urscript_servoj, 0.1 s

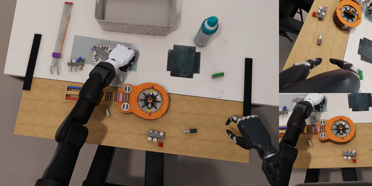R joints -22 -84 29 -10 4 -6 11, 395 -332 173, 6 53 -85, 91 31 26, 17, tips -16 98 166, -15 140 177, -33 104 137, -39 104 115, -53 104 115. L joints -64 5 -23 65 54 -5 -19, 630 45 29, -15 -47 -87, 91 -41 7, 8, tips 41 113 146, 40 154 143, 50 116 106, 63 116 91, 86 113 82. Camera 297 -33 1038, 20 3 -98, 14 -99 0
servoj([-0.3803, -1.4725, 0.5019, -0.1812, 0.0745, -0.1066, 0.1947]) # right
rq_move(191) # right
set_thumb([-0.016, 0.098, 0.166]) # right
set_index([-0.015, 0.140, 0.177]) # right
set_middle([-0.033, 0.104, 0.137]) # right
set_ring([-0.039, 0.104, 0.115]) # right
set_little([-0.053, 0.104, 0.115]) # right
servoj([-1.1150, 0.0875, -0.4070, 1.1260, 0.9499, -0.0931, -0.3290]) # left
rq_move(220) # left
set_thumb([0.041, 0.113, 0.146]) # left
set_index([0.040, 0.154, 0.143]) # left
set_middle([0.050, 0.116, 0.106]) # left
set_ring([0.063, 0.116, 0.091]) # left
set_little([0.086, 0.113, 0.082]) # left

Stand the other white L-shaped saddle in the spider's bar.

rq_move(172) # right
servoj([-1.1052, 0.1103, -0.3932, 1.0193, 0.9434, -0.0494, -0.4060]) # left
rq_move(255) # left
